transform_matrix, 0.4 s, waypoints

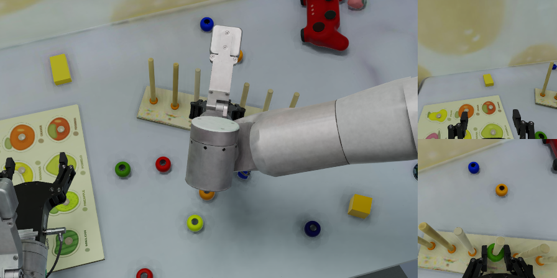R 525 -89 54, 63 -24 -74, -40 -92 -4, 25. L 469 210 124, 95 -18 -25, -18 -98 0, 70. Camera 131 44 842, 39 -12 -91, -28 -96 0
right matrix: 0.670 -0.397 0.627 0.525 -0.320 -0.917 -0.239 -0.089 0.670 -0.041 -0.741 0.054; gripper: 0.025
left matrix: 0.244 -0.182 0.952 0.469 -0.045 -0.983 -0.177 0.210 0.969 0.000 -0.248 0.124; gripper: 0.070

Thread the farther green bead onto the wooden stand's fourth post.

right matrix: 0.669 -0.396 0.629 0.523 -0.318 -0.917 -0.239 -0.087 0.672 -0.040 -0.740 0.042; gripper: 0.018
